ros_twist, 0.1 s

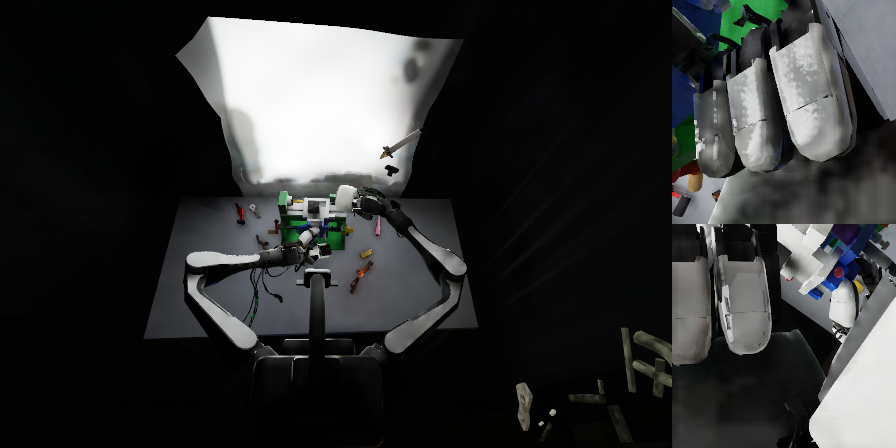R 559 -131 175, 1 -6 -100, -52 -85 5, 89, tips 34 133 70, 39 17 79, 26 76 4, 40 74 -8, 53 73 -26. L 487 20 114, 100 -5 -1, -1 -1 -100, 16, tips 37 -94 69, 36 -51 71, 20 -73 12, 33 -72 -2, 47 -71 -16. Camera -172 -18 1301, 51 -3 -86, -1 -100 2

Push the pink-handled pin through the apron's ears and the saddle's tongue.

right_twist: {linear: {x: -0.059, y: -0.112, z: 0.015}, angular: {x: -0.24, y: -0.18, z: -0.40}}
right_gripper: {position: 0.094}
right_thumb: {thumb_x: 0.000, thumb_y: 0.000, thumb_z: 0.000}
right_index: {index_x: 0.000, index_y: 0.000, index_z: 0.000}
right_middle: {middle_x: 0.000, middle_y: 0.000, middle_z: 0.000}
right_ring: {ring_x: 0.000, ring_y: 0.000, ring_z: 0.000}
right_little: {little_x: 0.000, little_y: 0.000, little_z: 0.000}
left_twist: {linear: {x: 0.000, y: 0.000, z: 0.000}, angular: {x: 0.00, y: 0.00, z: 0.00}}
left_gripper: {position: 0.000}
left_thumb: {thumb_x: 0.000, thumb_y: 0.000, thumb_z: 0.000}
left_index: {index_x: 0.000, index_y: 0.000, index_z: 0.000}
left_middle: {middle_x: 0.000, middle_y: 0.000, middle_z: 0.000}
left_ring: {ring_x: 0.000, ring_y: 0.000, ring_z: 0.000}
left_little: {little_x: 0.000, little_y: 0.000, little_z: 0.000}
